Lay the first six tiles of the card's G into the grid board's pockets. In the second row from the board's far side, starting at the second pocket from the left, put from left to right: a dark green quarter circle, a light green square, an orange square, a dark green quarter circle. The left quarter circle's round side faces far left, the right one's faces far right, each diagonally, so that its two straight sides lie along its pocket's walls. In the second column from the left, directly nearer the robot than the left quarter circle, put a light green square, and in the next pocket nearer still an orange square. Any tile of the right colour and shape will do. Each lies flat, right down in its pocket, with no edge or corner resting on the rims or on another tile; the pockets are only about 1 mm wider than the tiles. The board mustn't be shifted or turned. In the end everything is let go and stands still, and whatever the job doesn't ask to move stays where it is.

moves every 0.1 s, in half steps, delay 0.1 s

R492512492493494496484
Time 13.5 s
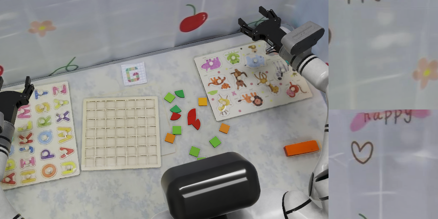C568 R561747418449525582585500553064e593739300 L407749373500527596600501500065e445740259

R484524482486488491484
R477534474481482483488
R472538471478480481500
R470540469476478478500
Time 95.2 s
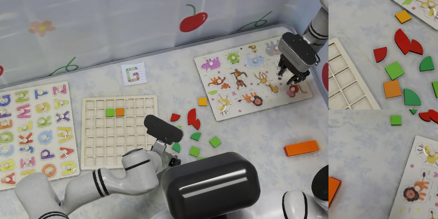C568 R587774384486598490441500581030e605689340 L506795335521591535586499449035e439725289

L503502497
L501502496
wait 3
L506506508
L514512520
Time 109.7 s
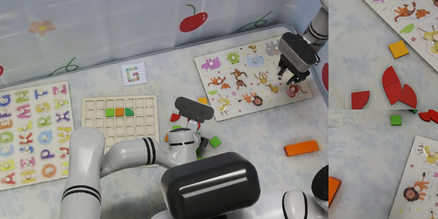C568 R587774384486598490441500581030e605689340 L524802352516591538592500462024e463710309

L500500500500500500493
L500500500500500500495
L500500500500500500495
L500500500500500500506
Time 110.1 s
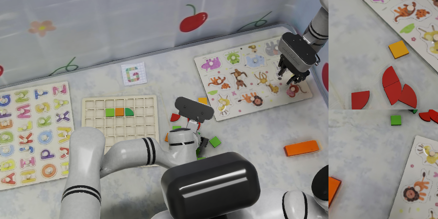C568 R587774384486598490441500581030e605689340 L524802352516591538592500462024e463710309

hold
hold
hold
L498486500
L496472499
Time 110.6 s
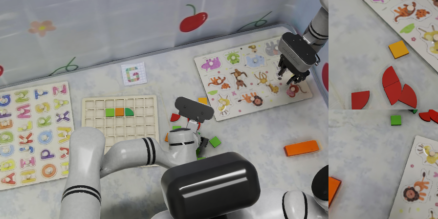C568 R587774384486598490441500581030e605689340 L524802352516591538592500462024e462710309

L469470503498494502500
L439474507495488503500
L445484508498488502500
L445494506498490502500
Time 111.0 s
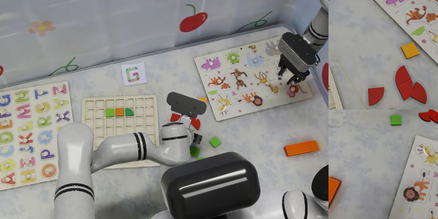C568 R587774384486598490441500581030e605689340 L517797352514592537594500466024e457707310

L438500504496490501500
L421500507495486503500
L444500504498490502500
L444500502498490502500
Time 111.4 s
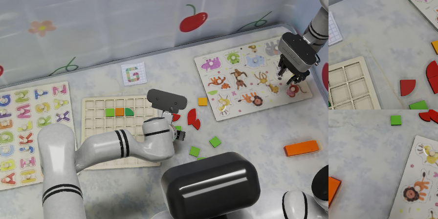C568 R587774384486598490441500581030e605689340 L505796353510593535596500473024e449705309

L436502502496488501500
L421502507494486501500
L446500504496490501500
L446500504498488502500
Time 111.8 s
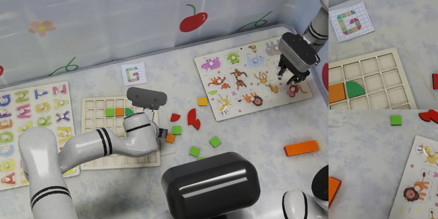C568 R587774384486598490441500581030e605689340 L491796354506594533598500481024e440704306

L438500502496488499500
L421500505496486501500
L444500504496490499500e470502481
L446500504496490499500e472506479
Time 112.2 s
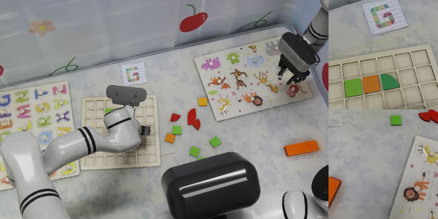C568 R587774384486598490441500581030e605689340 L481796355504595532599500487024e434702304

L434502503496486501500
L419502504495484503500
L444502502496490501500
L452502503496490499500
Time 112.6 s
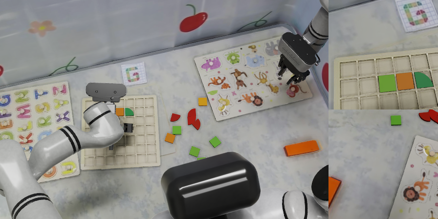C568 R587774384486598490441500581030e605689340 L468796356501596529600500495024e429702300

L456502504497492497500
L452500505498490500500
L464500504498492500500
L472500504498494500500
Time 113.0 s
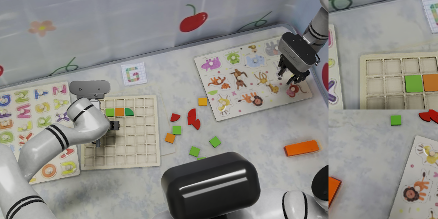C568 R587774384486598490441500581030e605689340 L459796357500596527600500501024e426701298

L483502502
L488502506
L492504508
L491504510
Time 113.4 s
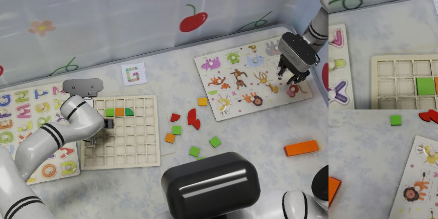C568 R587774384486598490441500581030e605689340 L455797358499596526600500503024e425700298

L493504511500498500500
L495502511
L496502509
L499502506
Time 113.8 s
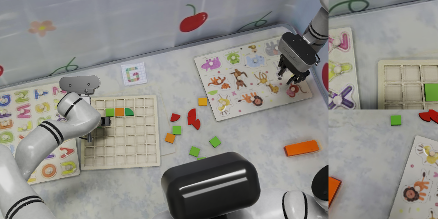C568 R587774384486598490441500581030e605689340 L453797360499596526600500504024e425701298

hold
L504500501
L504500501
L504500501
hold
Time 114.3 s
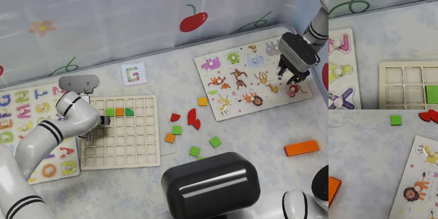C568 R587774384486598490441500581030e605689340 L453798361499596526600500504024e426701298

hold
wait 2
L499504512498498500500
L498508526
L504508530
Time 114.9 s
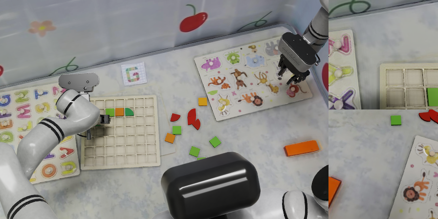C568 R587774384486598490441500581030e605689340 L453798362499597526600500505024e427701299

L505506524
L504504517
L503504513
L504506511
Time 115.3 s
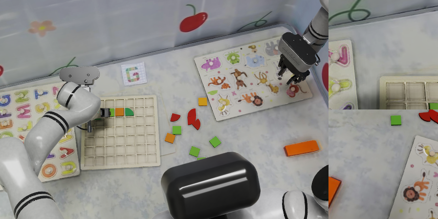C568 R587774384486598490441500581030e605689340 L453799367499597526600500505024e431702302

L504504509
L505504507
L503506507
L503506505
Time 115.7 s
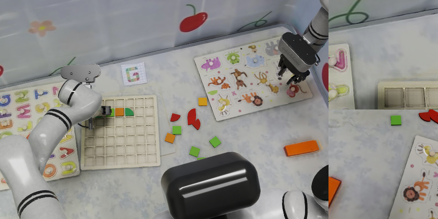C568 R587774384486598490441500581030e605689340 L453800369499597526600500505024e433703303

L505504503
L505502503
L503502503
L503500503
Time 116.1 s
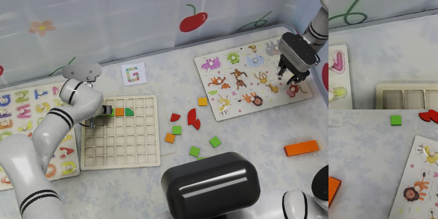C568 R587774384486598490441500581030e605689340 L454801370499597526600500505024e434703304

hold
hold
hold
hold
L500500500500500500514
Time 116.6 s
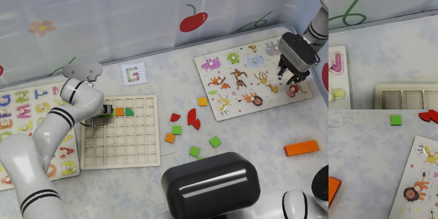C568 R587774384486598490441500581030e605689340 L454801370499597526600500505024e435703304

L500500500500500500507
hold
hold
hold
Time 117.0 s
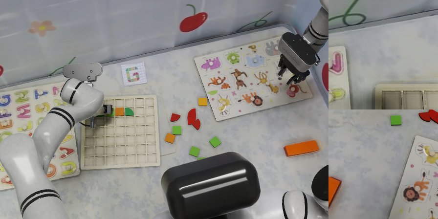C568 R587774384486598490441500581030e605689340 L454801370499597526600500505031e435703304

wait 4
L500488498500500500505
L502478498500500500505
L521472490502500500500
L541472481504500501500
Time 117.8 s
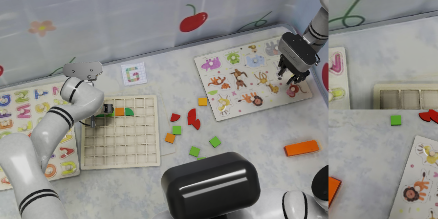C568 R587774384486598490441500581030e605689340 L456798369499597526600499505035e434702304

L555484474506504501500
L557494474505504503500
L553500473503504503500
L559500474504504501500
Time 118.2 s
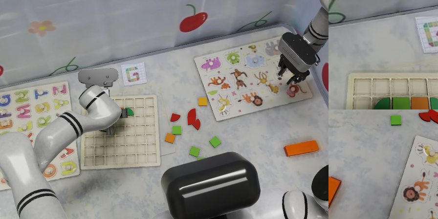C568 R587774384486598490441500581030e605689340 L467795365499596529600499505035e434701304

L562500473506502501500
L566500472506504501500
L566502470506506501500
L566502470504504501500e532528503
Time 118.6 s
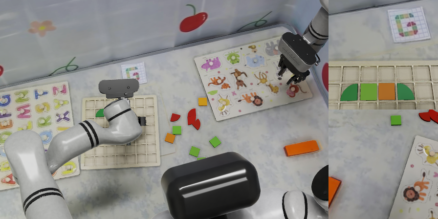C568 R587774384486598490441500581030e605689340 L480795359499594533600499503035e438703305

L566502470504504501500e536530502
L568502470504502501500
L568502470506504501500
L568500472506504499500
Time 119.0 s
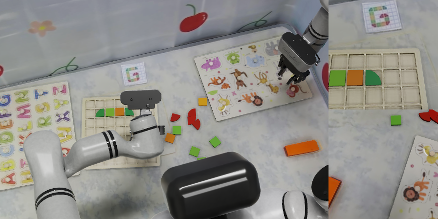C568 R587774384486598490441500581030e605689340 L495796353499593537600500502035e446708306

L539500482
L532500485
L530500486503502503500
L537500484
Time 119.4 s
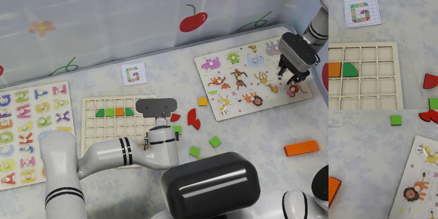C568 R587774384486598490441500581030e605689340 L502796350500592538600500501035e451710307

L529500488
L523500491
L516500493502500498500
L513500495
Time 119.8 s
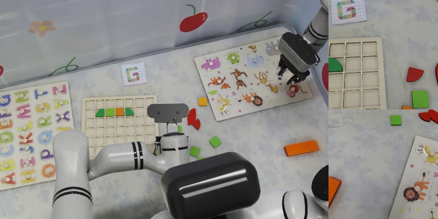C568 R587774384486598490441500581030e605689340 L508796347500592539600500500035e456711308

L512500492e513490507
L514500493e516486510
L513498497502502500500
L511500496
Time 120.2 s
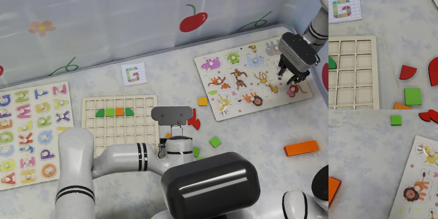C568 R587774384486598490441500581030e605689340 L510796346501592540600499500035e458710309

L507500497
hold
hold
hold
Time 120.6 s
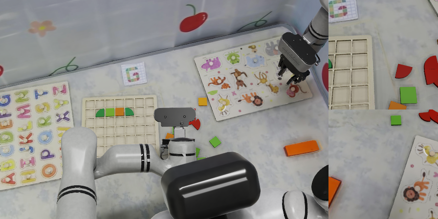C568 R587774384486598490441500581030e605689340 L511796346501592540600499499035e459710309

L498506516
L498510528
L503512533
L505512530
L505512524500498500500
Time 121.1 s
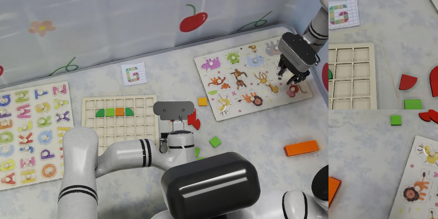C568 R587774384486598490441500581030e605689340 L510798352500591541600500500035e460710309

L505508513e513486507
L506508510e508486508
L502508511
L499510512
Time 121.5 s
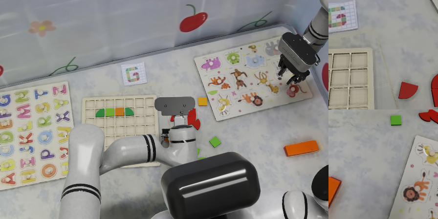C568 R587774384486598490441500581030e605689340 L511799355499591541600500501035e463708310

L502512509
L503508503
L504508501e505490505
L504512501e507488506
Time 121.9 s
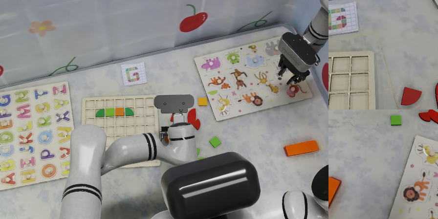C568 R587774384486598490441500581030e605689340 L511801357499591541600500501035e463709310

L501506504500502500495
L500502500500500500495
L500500498500500498493
L500500500500500500493
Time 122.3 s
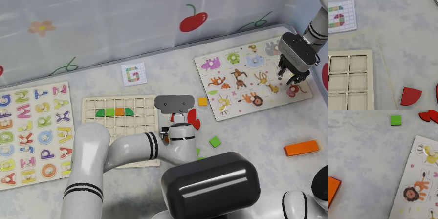C568 R587774384486598490441500581030e605689340 L511802357500591541600500500030e464707310

L500500500500500500493
L502500500500500500493
L502500498500500500493
L502500498500500500493
